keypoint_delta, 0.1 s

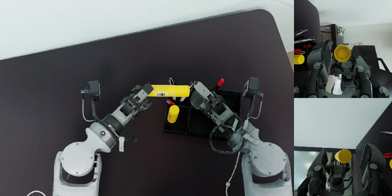R 131 914 294, -63 4 77, 11 99 3, 64. L 0 908 288, 67 6 74, 11 -99 -2, 32. Camera 1164, 0 96 28, 100 0 0

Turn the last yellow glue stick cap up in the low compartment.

R501503499511497505496489501 L513509501493521504504458502
